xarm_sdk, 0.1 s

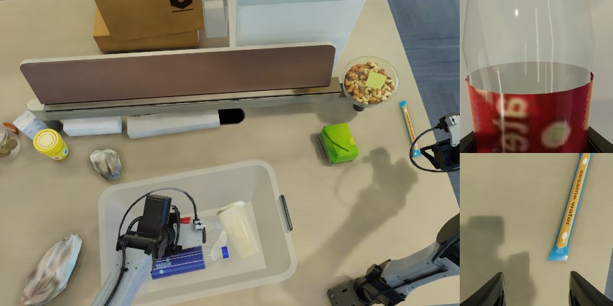R 269 -619 115, 56 1 -83, 1 -100 -1, 47. L 320 112 31, 24 -24 -94, -92 25 -30, 54. Camera 112 30 951, 37 -14 -92, -35 -94 0
right.set_servo_cartesian([269.3, -618.6, 114.8, -179.5, -34.4, 0.0])
right.set_gripper_position(408)
left.set_servo_cartesian([319.7, 112.1, 31.1, -162.0, -9.3, -108.2])
left.set_gripper_position(467)

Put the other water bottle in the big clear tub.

right.set_servo_cartesian([269.5, -618.5, 115.1, -179.5, -34.4, 0.0])
right.set_gripper_position(419)
left.set_servo_cartesian([318.8, 113.0, 33.0, -161.8, -9.5, -108.1])
left.set_gripper_position(116)
